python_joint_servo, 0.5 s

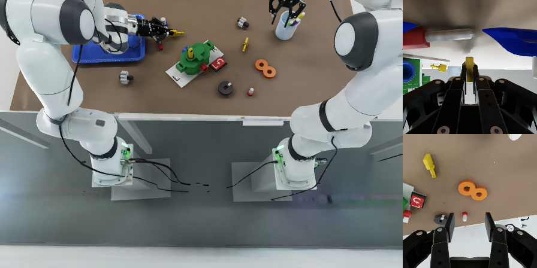R joints -13 4 20 -108 9 90 24, 459 -302 193, -40 12 -91, -29 -96 1, 48. L joints -12 16 -1 -131 -94 124 -36, 538 155 37, 21 -88 -43, 97 23 -1, 10. Camera -281 14 1001, 31 -1 -95, 1 -100 1
right.servo_j([-0.234, 0.071, 0.356, -1.893, 0.155, 1.572, 0.415])
right.gripper.move(0.048)
left.servo_j([-0.213, 0.288, -0.020, -2.288, -1.636, 2.158, -0.630])
left.gripper.move(0.010)

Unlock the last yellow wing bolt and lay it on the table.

right.gripper.move(0.049)
left.servo_j([-0.208, 0.304, -0.022, -2.303, -1.669, 2.142, -0.575])
left.gripper.move(0.000)
